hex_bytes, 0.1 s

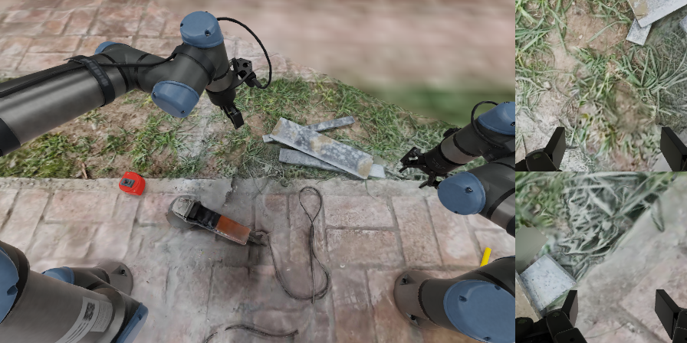R 506 654 270, 0 100 0, 66 0 -75, 69. L -90 562 444, 6 99 12, 56 6 -82, 82. Camera 744, 0 91 41, 100 1 0

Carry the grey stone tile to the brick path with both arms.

81C6FA7EE7F87FA8292CF8EE8428A87D77D38900EA
